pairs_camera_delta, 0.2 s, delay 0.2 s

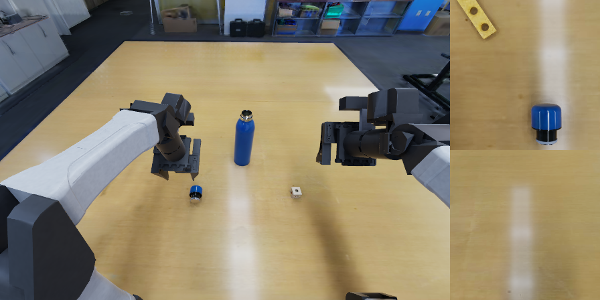R 290 28 533, -2 -3 100, 100 2 2, 74. L -130 80 571, 0 40 92, 100 1 -1, 73. Camera 617, 1 -69 -73

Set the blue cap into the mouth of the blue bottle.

L: position x=+19 y=+26 z=+18 rotation rx=-8.3 ry=-0.7 rz=-0.1
